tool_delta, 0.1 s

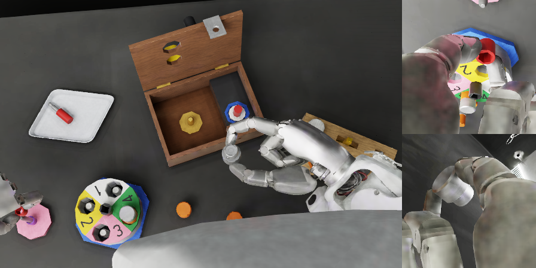R 48 671 156, -94 31 -11, 10 -5 -99, 26, tips -46 -81 195, -45 -113 195, -22 -77 97, -3 -81 92, 17 -86 82. L -301 781 84, 2 100 0, 62 -1 79, 12, tips -39 91 190, -39 111 191, -17 81 98, 1 83 91, 21 85 83. Camera 899, 0 96 27, 100 0 0

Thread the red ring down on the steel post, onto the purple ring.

R500500500500500500474t500500500i500500500r500500500 L510486517500502499488t500500500i500500500m500500500
